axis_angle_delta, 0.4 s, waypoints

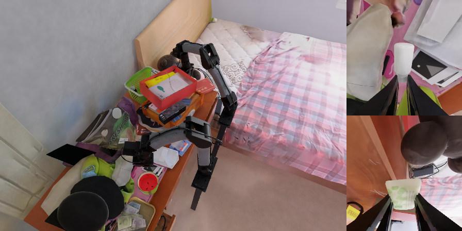R 356 -394 27, -29 9 -95, -17 -98 -4, 39. L 315 354 57, 20 6 -98, -86 -47 -21, 17. Camera -33 707 1128, 25 -54 -80, -91 -42 0

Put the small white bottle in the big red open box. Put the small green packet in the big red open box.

right position: 0.8 -0.3 1.7; rotation: 0.21 -0.97 0.15 3.4; gripper: 3.2
left position: 0.7 0.3 1.9; rotation: 0.39 -0.90 -0.17 2.8; gripper: 0.0
